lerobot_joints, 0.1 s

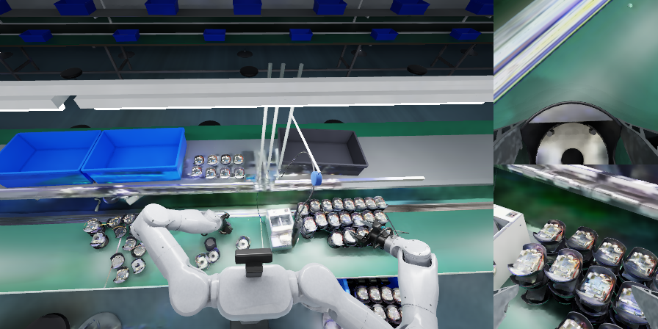R joints -4 41 -3 -99 60 9 62, 256 -502 295, 72 38 -57, 49 -87 4, 82. L joints -13 -50 58 -108 -104 13 13, 392 123 28, 30 -29 -91, -69 -72 0, 66. Camera -112 36 1226, 63 -3 -77, -4 -100 1
{"right_j1.pos": -3.6, "right_j2.pos": 41.1, "right_j3.pos": -3.1, "right_j4.pos": -99.2, "right_j5.pos": 59.9, "right_j6.pos": 9.0, "right_j7.pos": 62.0, "right_grip.pos": 100, "left_j1.pos": -13.3, "left_j2.pos": -50.4, "left_j3.pos": 57.6, "left_j4.pos": -107.7, "left_j5.pos": -104.4, "left_j6.pos": 13.4, "left_j7.pos": 13.4, "left_grip.pos": 80}

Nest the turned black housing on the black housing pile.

{"right_j1.pos": -3.6, "right_j2.pos": 41.1, "right_j3.pos": -3.1, "right_j4.pos": -99.2, "right_j5.pos": 59.9, "right_j6.pos": 9.0, "right_j7.pos": 62.0, "right_grip.pos": 100, "left_j1.pos": -19.0, "left_j2.pos": -47.9, "left_j3.pos": 57.6, "left_j4.pos": -112.3, "left_j5.pos": -106.0, "left_j6.pos": 16.9, "left_j7.pos": 13.8, "left_grip.pos": 72}
